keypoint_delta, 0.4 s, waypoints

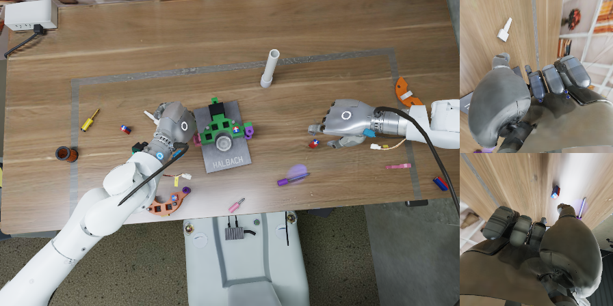R 253 775 167, -4 100 2, 81 4 -59, 37, tips -56 -138 236, -56 -184 236, -27 -142 136, -6 -143 132, 16 -145 128. L -160 777 210, -47 78 40, 54 -10 83, 44, tips -51 143 228, -51 198 229, -21 153 128, -1 156 123, 20 157 118. Camera 888, 0 99 16, 100 0 0

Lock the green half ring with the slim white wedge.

R500500500504500498496500503i500500500 L477574499483487504481478516
